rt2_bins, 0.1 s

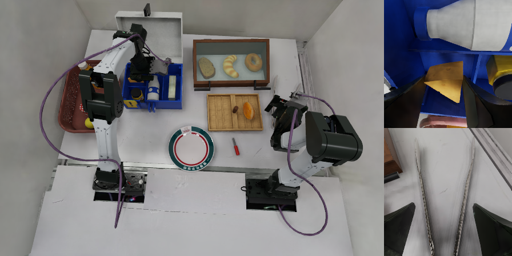R 371 -382 46, 90 -33 -27, -35 -94 -2, 85. L 475 275 63, 10 -9 -99, -99 2 -10, 48. Camera -26 25 839, 31 0 -95, 5 -100 2

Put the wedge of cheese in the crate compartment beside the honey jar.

0 128 127 121 128 131 128 1 127 128 123 128 129 128 144
